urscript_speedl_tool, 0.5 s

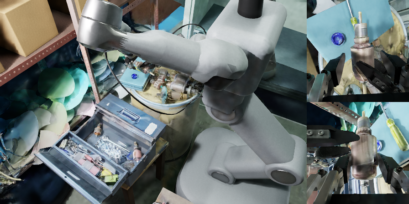R -46 800 936, -85 53 2, 48 74 48, 44. L -68 780 937, 23 87 43, 63 -47 62, 57. Camera 1109, 0 75 66, 100 0 0

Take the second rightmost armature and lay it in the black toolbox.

speedl(in_tool([-0.001, 0.000, 0.000, 0.00, 0.00, 0.00]), a=5) # right
rq_move(255) # right
speedl(in_tool([0.000, 0.001, 0.030, 0.00, 0.00, 0.00]), a=5) # left
rq_move(109) # left
